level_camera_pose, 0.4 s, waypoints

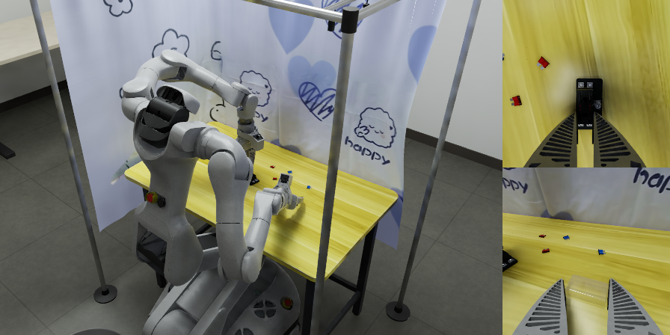R 164 1217 1566, 29 56 78, 94 0 -35, 76. L -22 1209 1747, -1 100 0, -76 -1 -65, 27. Camera 1239, 0 56 83, 100 0 0
R541804642529556578594500465076 L495802687499600500424499435027

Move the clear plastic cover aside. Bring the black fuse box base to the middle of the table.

R540805641529556578594500465071 L495802687499600500424499435023
